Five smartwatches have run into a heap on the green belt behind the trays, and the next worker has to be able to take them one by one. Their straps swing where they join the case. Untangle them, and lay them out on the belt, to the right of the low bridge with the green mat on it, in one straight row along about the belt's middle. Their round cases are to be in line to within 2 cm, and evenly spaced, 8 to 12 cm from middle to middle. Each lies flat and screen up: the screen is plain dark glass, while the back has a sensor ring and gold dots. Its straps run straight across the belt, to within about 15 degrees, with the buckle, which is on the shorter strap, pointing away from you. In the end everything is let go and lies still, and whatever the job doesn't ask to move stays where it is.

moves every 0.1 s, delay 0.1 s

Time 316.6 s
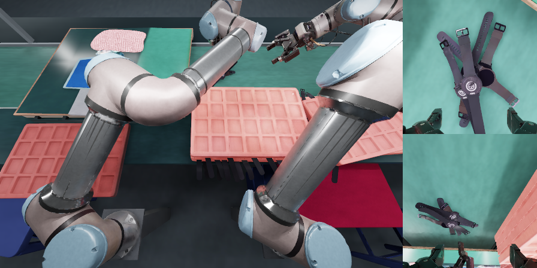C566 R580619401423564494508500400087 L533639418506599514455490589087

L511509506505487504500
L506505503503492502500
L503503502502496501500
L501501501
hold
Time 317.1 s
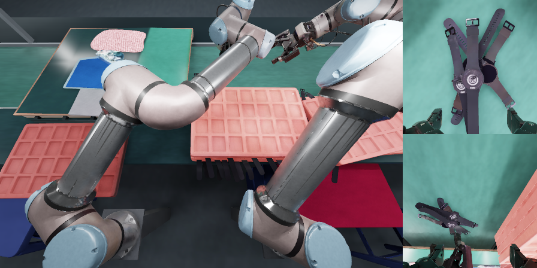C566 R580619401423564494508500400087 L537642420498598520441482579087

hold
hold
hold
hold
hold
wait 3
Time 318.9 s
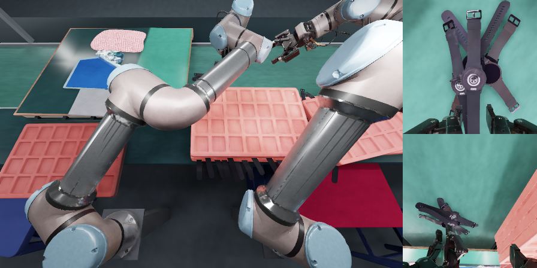C566 R580619401423564494508500400087 L537649422497598520440482578036

L500513504
L500511503
L500510503
L500510503
L500509503
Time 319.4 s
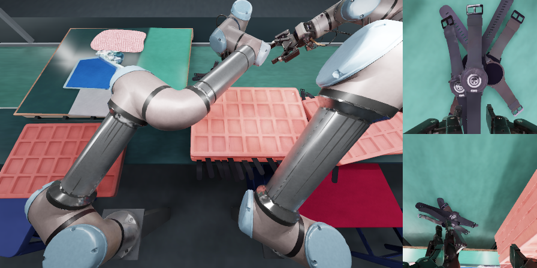C566 R580619401423564494508500400087 L537652423497598520440482578036

L500508503
L500507502
L500506502
L500506502
L499506502
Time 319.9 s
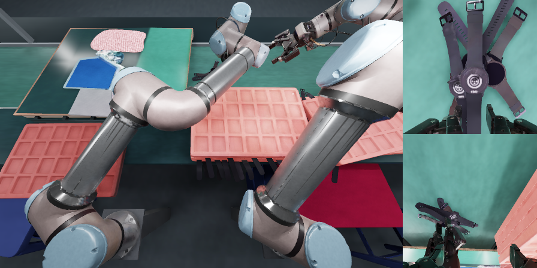C566 R580619401423564494508500400087 L537654423497598520440482578036

L499505502
L499505502
L500505501
L500505501
L500505501
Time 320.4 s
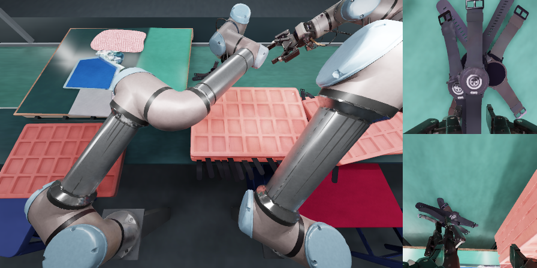C566 R580619401423564494508500400087 L537656424497598521440482578036

L500506501
L500506501
L499506501
L499505501
L499505501
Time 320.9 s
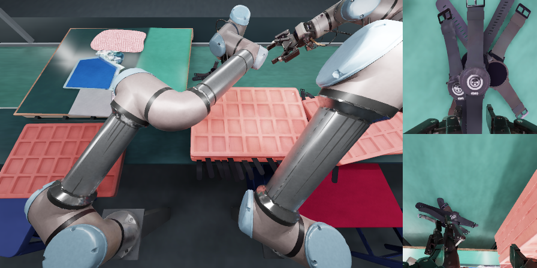C566 R580619401423564494508500400087 L537657424497598521440482578036

L499504501
L500504501
L500503501
L500502501
hold
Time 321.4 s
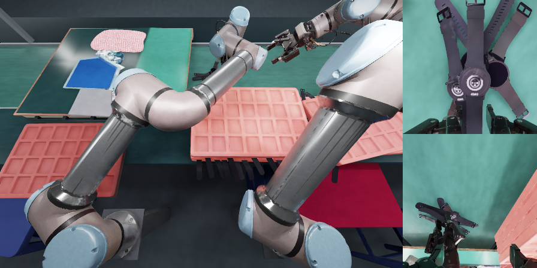C566 R580619401423564494508500400087 L537658424497598521440482578036

hold
hold
hold
hold
L500500500500500500464
L500499500500500500464
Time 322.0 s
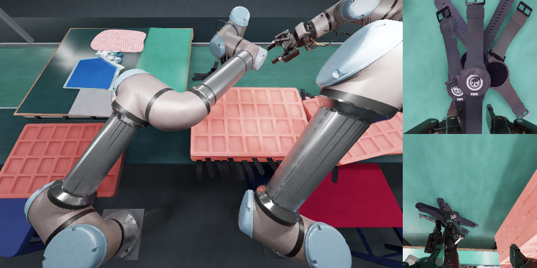C566 R580619401423564494508500400087 L537658424497598521440482578036

L500499500500500500464
hold
L500499500500500500475
L500499500500500500481
L500499500500500500481
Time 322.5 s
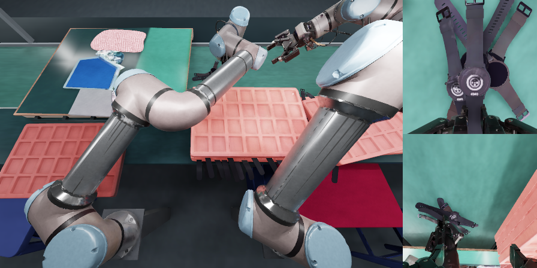C566 R580619401423564494508500400087 L537658424497598520440482578018

L500500500500500500481
R499499500502499504474 L499494499
R499497499505499507474 L499488498
R499495499507499511474 L498482497
R498495499509499514490 L498477496
R498495499509499515483 L498475496
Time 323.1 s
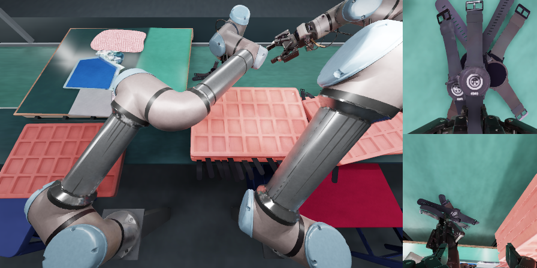C566 R580619401421562495509503400079 L537657424497598520440482578018

R498494499510498516500 L498474496
R499496499507499512500 L499479496
R499496499507499513500 L499479496
R499495500508499513500 L499479496
R499495500508499514500 L499477496
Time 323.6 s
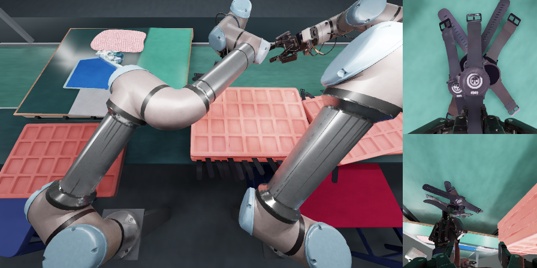C566 R579617401413549499509514401061 L536650423497598520440482578018

R499494500509499515500 L499476496
R499495500507499512500 L499480496
R499495500507499511500 L499480497
R499495500507499511500 L500481497
R499496500506499510500 L500482497
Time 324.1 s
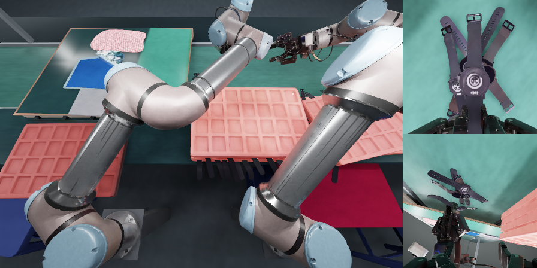C566 R579615401407537501508522403061 L535645422497598520440482578018

R499496500506499510500 L500482497
R500496500506499509500 L500482497
R500496500506499509500 L500483497
R500496500505500508500 L500484497
R500497500505500508500 L500485498
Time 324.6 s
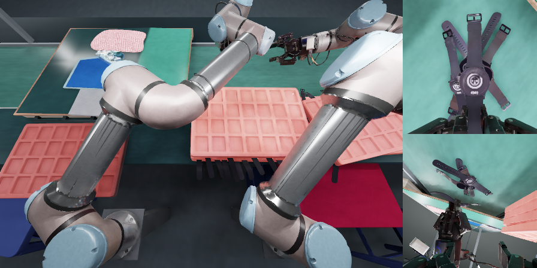C566 R579614400404527502506530405061 L535640421497598520440482578018

R500497500504500507500 L500486498
R500498500504500506500 L500487498
R500498500503500506500 L501488498
R499498500503500505500 L501489498
R499498501503499505500 L501490498
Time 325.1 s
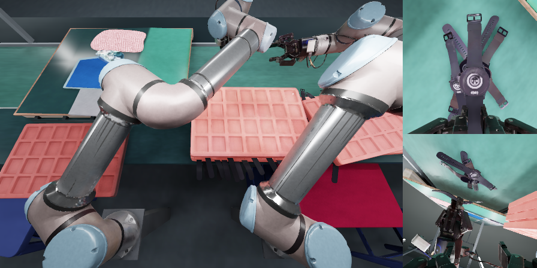C566 R579613400402520503504534406061 L535637421497598520440482578018

R500498501502499504500 L501491499
R500498501502499504500 L501491499
R500499500502500503500 L501491499
R500499500502500503500 L501491499
R500499500502500503500 L501492499
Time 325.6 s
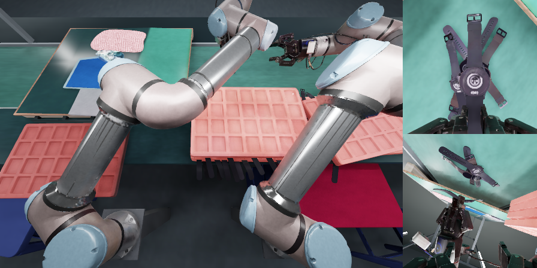C566 R579612400401515502504537407061 L535635420497598520440482578018

R500499500502500503500 L501492499
R500499500502500503500 L501492499
R500499500501500503500 L501492499
L501492499
R500499500501500502500 L501492499
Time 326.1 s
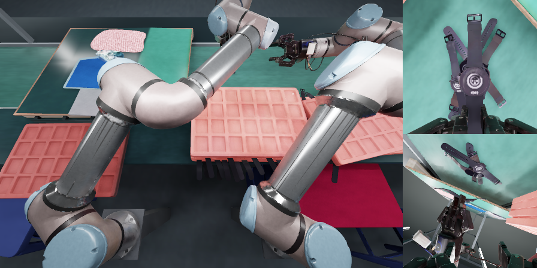C566 R579612400401512503502539408061 L534634420497598520440482578018

R500499500501500502500 L501492499
R500499500502500502500 L501492499
L501493499
L501494499
L501495499
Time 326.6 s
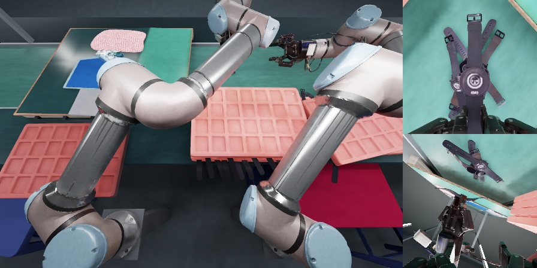C566 R579612400400509503501540408061 L534633420497598520440482578018

L501496499
L501496499
L501497499
hold
hold
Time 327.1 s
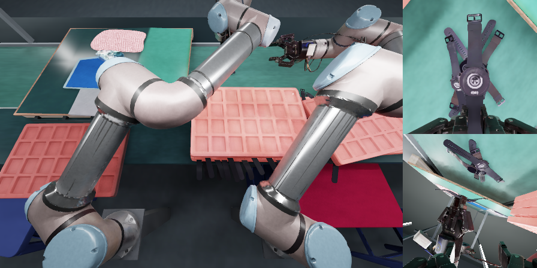C566 R579612400400509503501541409061 L535632420497598520440482578018

hold
hold
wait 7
L503497498502504496490
L508494495504508492490
L507493494504508492490
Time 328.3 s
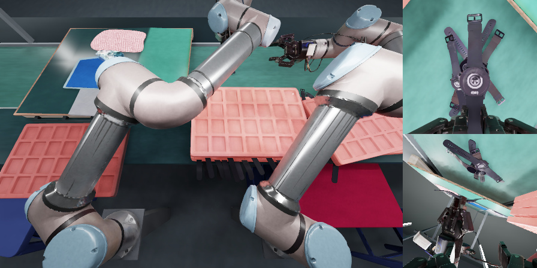C566 R579612400400509503501541409061 L535632420498598521440482578018

L510489492506510489490
L511488490506512488490
L509490492505510490490
L510488491506511489490
L511487490507512487490
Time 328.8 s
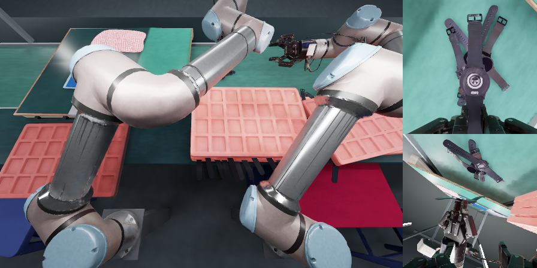C566 R579612400400509503501541409061 L538629418511596526447484583018

L509489492506509490490
L511488490506511488490
L512487489507512488490
L510490491505510490490
L511488490506511489490
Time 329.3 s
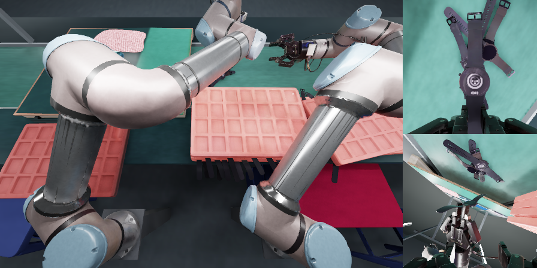C566 R579612400400509503501541409061 L542626415525592530455484588018

L512487490507512487490
L509489492505510490490
L510488491506511488490
L511487490507512487490
L509489491506509490490
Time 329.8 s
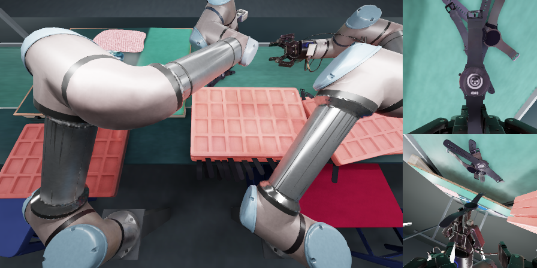C566 R579612400400509503501541409061 L545623412539586532463483591018

L511488490506511489490
L512487489507512488490
L510489491505510490490
L511488490506511488490
L512487490507512487490
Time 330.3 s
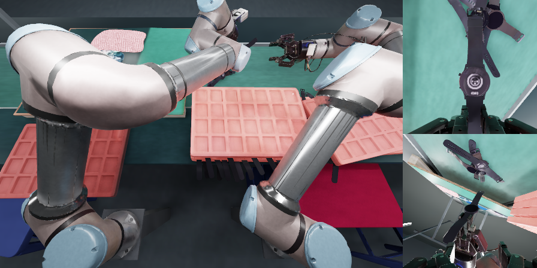C566 R579612400400509503501541409061 L548620410551580532470481594018

L509489492506509490490
L510488490506511489490
L511487489507512488490
L509489491505510490490
L510488490506511488490
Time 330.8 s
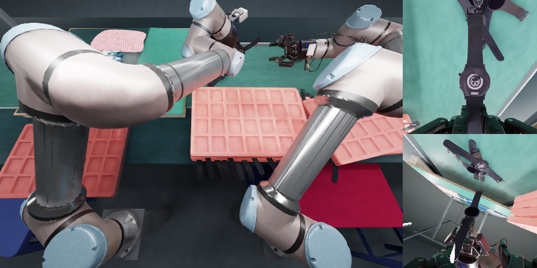C566 R579612400400509503501541409061 L552617407563571531478478595018

L511489489506512487490
L509493491505509490490
L510492490506511489490
L511491489507512488490
L509493491505510490490
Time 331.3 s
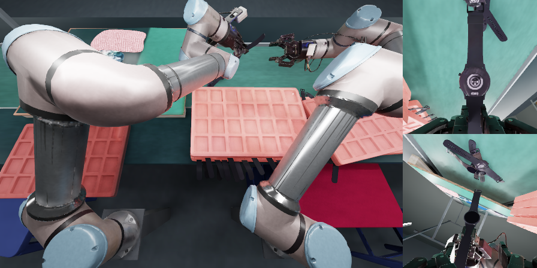C566 R579612400400509503501541409061 L555612404576560527487474596018

L510492490506511489490
L511491489506512488490
L509492491505509490490
L511490490506511489490
L512489490507512488490
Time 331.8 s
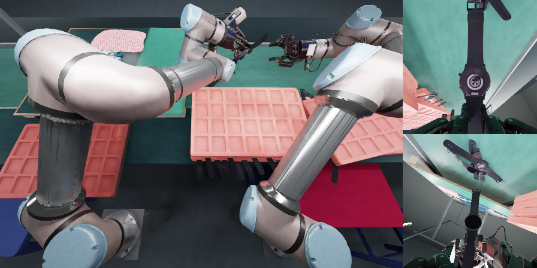C566 R579612400400509503501541409062 L558609401585549521494469595018

L510492492506510490490
L511490490506511489490
L511490489507512487490
L509492491505509490490
L506494494504507492490
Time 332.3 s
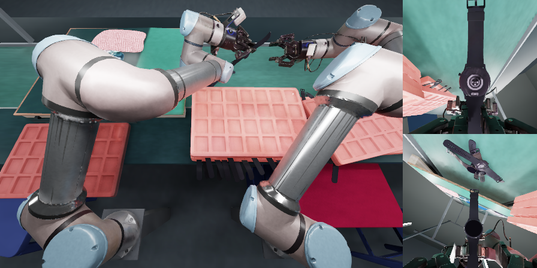C566 R579612400400509503501541409062 L562606398592537514501463593018

L503497496502504496490
L501499498501502498490
hold
hold
hold
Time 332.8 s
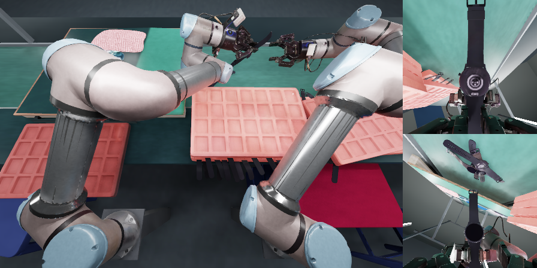C566 R579612400400509503501541409062 L563604397594532511503460592018

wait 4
R494500500500499502500
R488501500
R488501500500499503500
R483501500500500503500
R481502501500500504500
R484501501500500503500
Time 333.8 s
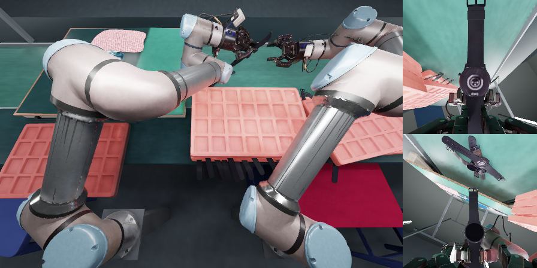C566 R576612400400507502501541409062 L563605397594532511503460592018

R482502500500500504500
R481503500499500504500
R485502500499500503500
R483503500499500503500
R482503500500499503500
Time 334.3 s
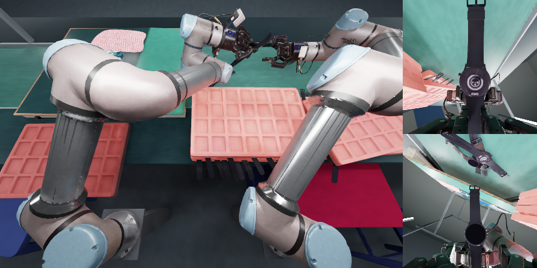C566 R571612401400504503499541409062 L563605397594532511503460592018

R484502500
R483502500500499503500
R483502500500500503500
R484501501500500503500
R484501501
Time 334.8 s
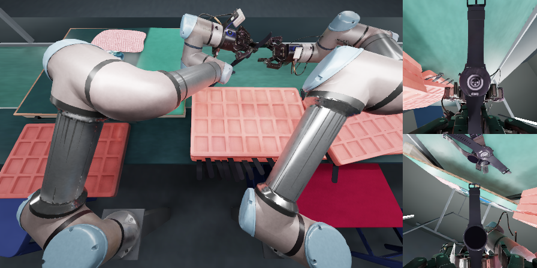C566 R566613401400501502499540408062 L563605397594532511503460592018

R485501500
R486501500
R487501500500500502500
R488500500
R488500500
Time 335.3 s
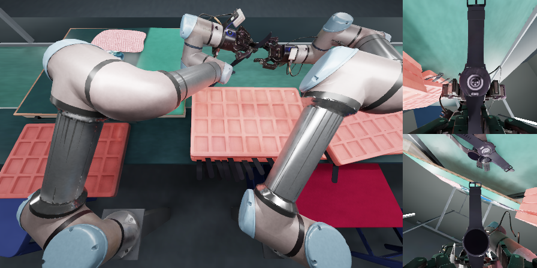C566 R562614401400499502498540409062 L563605397594532511503460592018

R489500500
R490500500
R491500500
R492500500
R493499500
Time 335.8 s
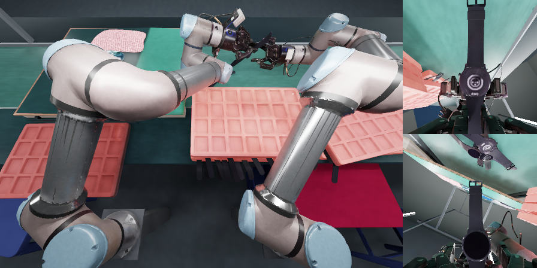C566 R559614401400498502497540409062 L563605397594532511503460592018

R494499499
R494498499
R495498499
R495498500
R495498500
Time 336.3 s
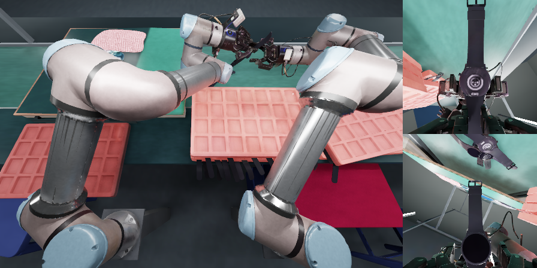C566 R557614401400498502497540408062 L563605397594532511503460592018

R495498500
R495498500
R495498500
R495498500
R495498500
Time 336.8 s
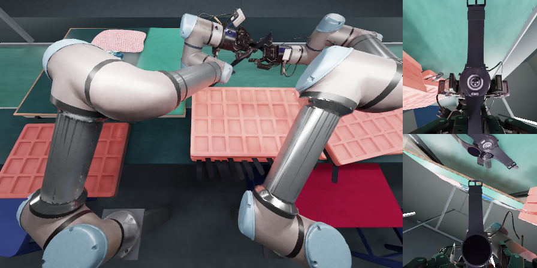C566 R556614401400498502497540408062 L563605397594532511503460592018

R495498500
R495498499
R496498499
R497498499
R498498500
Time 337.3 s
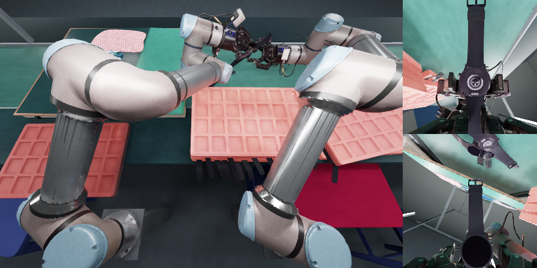C566 R555614401400498502497540408062 L563605397594532511503460592018

R499498500
hold
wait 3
R501500500500500500460
R501500500500500500460
R501500500500500500460
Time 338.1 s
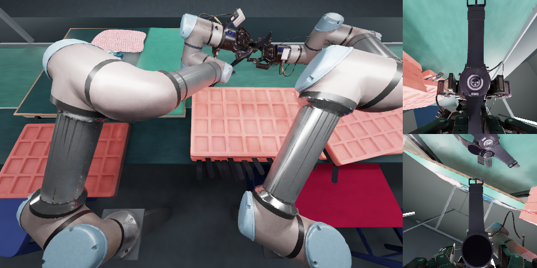C566 R554613401400498502497540409062 L563605397594532511503460592018

hold
R501501500500500500460
R501501500500500500460
R501501500499500500460
R501501500499500500460
